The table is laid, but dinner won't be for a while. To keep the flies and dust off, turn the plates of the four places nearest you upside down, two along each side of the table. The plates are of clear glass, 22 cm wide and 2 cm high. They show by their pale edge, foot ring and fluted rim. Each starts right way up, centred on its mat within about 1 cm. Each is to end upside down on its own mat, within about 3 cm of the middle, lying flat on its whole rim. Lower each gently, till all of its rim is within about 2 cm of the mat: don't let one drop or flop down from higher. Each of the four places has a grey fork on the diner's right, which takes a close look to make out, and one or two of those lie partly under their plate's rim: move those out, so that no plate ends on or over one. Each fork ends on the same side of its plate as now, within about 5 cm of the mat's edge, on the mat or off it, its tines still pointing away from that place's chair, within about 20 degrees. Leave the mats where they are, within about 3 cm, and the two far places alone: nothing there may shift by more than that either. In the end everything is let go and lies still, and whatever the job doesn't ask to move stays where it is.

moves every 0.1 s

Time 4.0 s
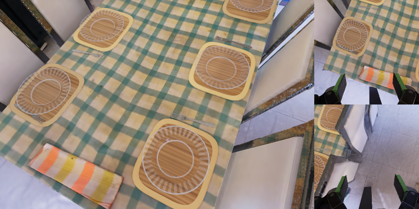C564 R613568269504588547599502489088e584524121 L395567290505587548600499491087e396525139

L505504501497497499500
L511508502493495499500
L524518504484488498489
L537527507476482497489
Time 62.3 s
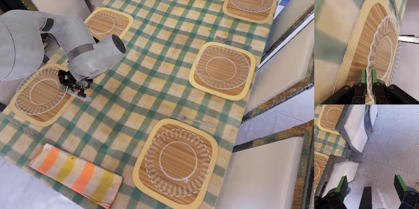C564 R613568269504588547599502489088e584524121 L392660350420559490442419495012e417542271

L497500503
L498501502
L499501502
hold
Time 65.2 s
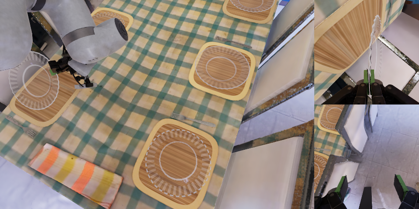C564 R613568269504588547599502489088e584524121 L393636354413550495464432436004e420533264

L497439488543482508495
L496442488543483507495
L496445487543483507495
L496451487543483506495
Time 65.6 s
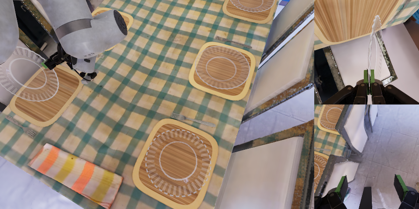C564 R613568269504588547599502489088e584524121 L393624353411546500483468407004e421527258

L496456487543483506495
L496462487544484505495
L496467487544484505495
L495474487544485504495
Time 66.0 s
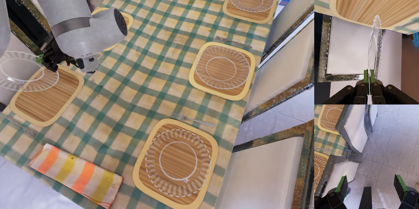C564 R613568269504588547599502489088e584524121 L392618352410542504502514401004e422523255

L495479487544485503495
L495485488544486502495
L495490489545486502495
L496495490545487501495
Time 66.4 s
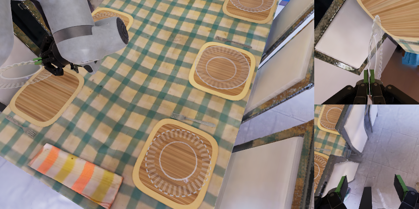C564 R613568269504588547599502489088e584524121 L391618350408538507518558420004e424523253

L496499490545488500495
L496502492544489500495
L495504492543489500495
L495504493540490500495
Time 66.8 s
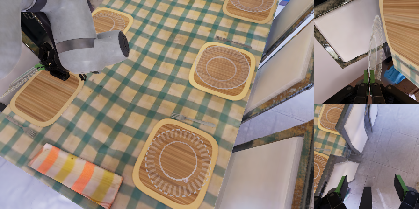C564 R613568269504588547599502489088e584524121 L391621349407535510527584453004e425523253

L496504494537491500495
L497502496530493500495
L497500497524495500495
L498497498516497501495
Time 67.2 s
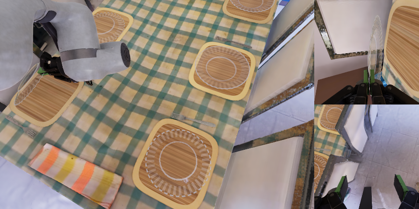C564 R613568269504588547599502489088e584524121 L390627347406533513531594489004e427524254

L497495498510499501495
L498492498505500501495
L498490499503501501495
L498488499
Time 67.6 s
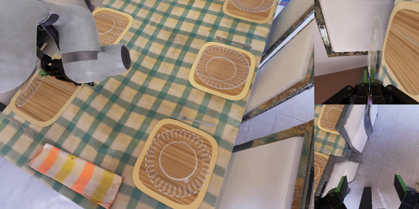C564 R613568269504588547599502489088e584524121 L390628347406532513532595495004e428525254

L498488498
L499488498
L499488498
L499488498
L499488498
L499488498
L499489497
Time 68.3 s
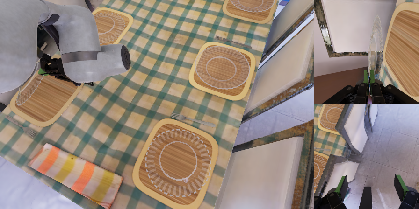C564 R613568269504588547599502489088e584524121 L390627348406532514531595495004e428525254

L499491497
L499493496
L499494497
L498495497
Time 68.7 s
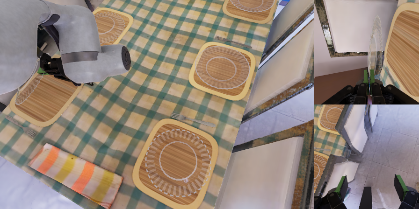C564 R613568269504588547599502489088e584524121 L390626348406531514530595496004e428525253

L498495497
L499496497
L499496497
L499496497
L499499497
L499501497
L499508498
L500515499
L500520499
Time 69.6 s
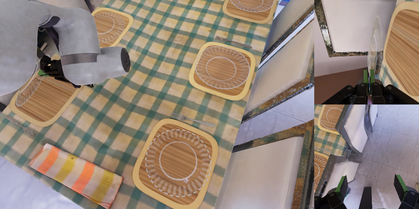C564 R613568269504588547599502489088e584524121 L390628347406531515531595496004e429525253

L500524500
L499523501
L499521502
L501517503500499501514
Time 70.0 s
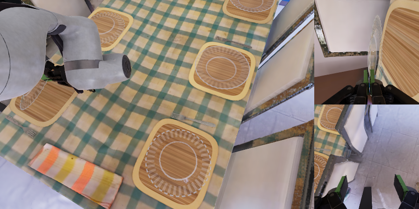C564 R613568269504588547599502489088e584524121 L389634346406531515531595495004e430527255

L502514505
L505515505500499500514
L507519505
L508527504499499498516
